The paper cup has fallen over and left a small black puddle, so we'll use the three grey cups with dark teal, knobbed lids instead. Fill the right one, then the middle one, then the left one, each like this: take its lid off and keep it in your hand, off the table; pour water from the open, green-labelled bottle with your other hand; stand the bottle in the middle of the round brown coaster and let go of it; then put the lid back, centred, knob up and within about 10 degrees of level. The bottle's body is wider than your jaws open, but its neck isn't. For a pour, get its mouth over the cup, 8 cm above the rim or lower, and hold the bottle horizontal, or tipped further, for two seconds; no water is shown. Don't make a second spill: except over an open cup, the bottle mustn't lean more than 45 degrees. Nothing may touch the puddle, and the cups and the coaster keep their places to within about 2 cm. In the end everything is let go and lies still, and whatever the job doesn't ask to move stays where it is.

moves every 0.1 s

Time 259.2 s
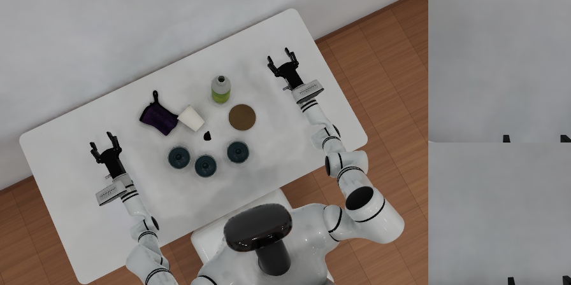C581 R558821378455512588589497546062e593766276 L408817302451505587584476549063e462766207

R493495497501495500490 L509501500498505502490
R487489493502490499490 L518502500497509503490
R483483490503487498492 L522503496495512504482
R481480487503485498500e518506482 L526503495494515505487
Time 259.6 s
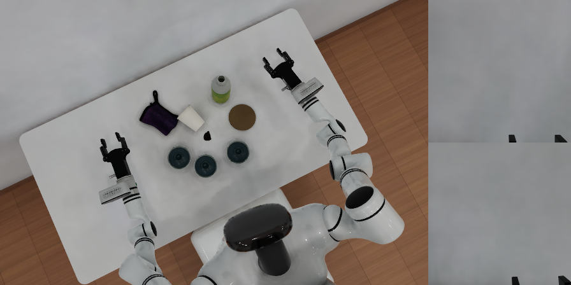C581 R550816374441510580580496560051e596767273 L418817303465507593592482536046e457765200

R480482482502484497500 L527503493493515506492
R481482481502484497500 L527503494493515506500
R492488490502491497500 L515502496496509503500
R490489488500491497500 L513502495495508504500
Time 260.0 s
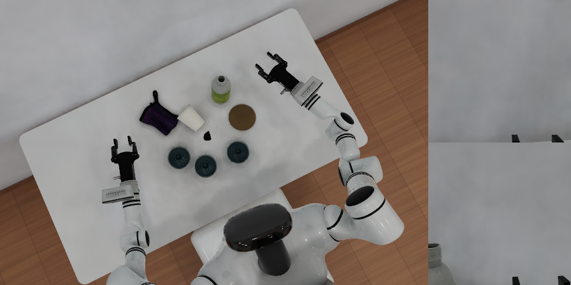C581 R543810368428510569568492573051e602767270 L427818301480512597597490521042e451762194

R483487481499487497500 L526503495494512505500
R489488486501490498500 L519502495495509504500
R490490484500491497500 L517501495495508504500
R483489476497488497500 L525502494494511504500
